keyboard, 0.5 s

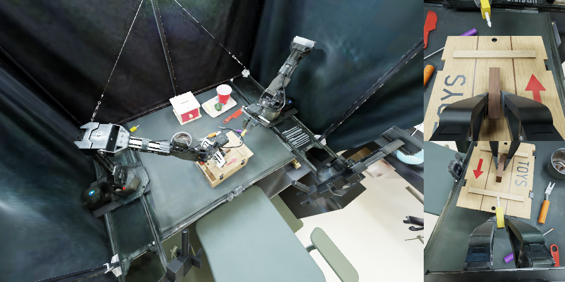R 166 676 472, -48 71 -51, -73 -1 68, 11. L 56 717 373, 59 69 41, 58 -1 -82, 14. Camera 837, 0 85 52, 100 0 0

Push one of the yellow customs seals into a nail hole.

R> x11 L> x14
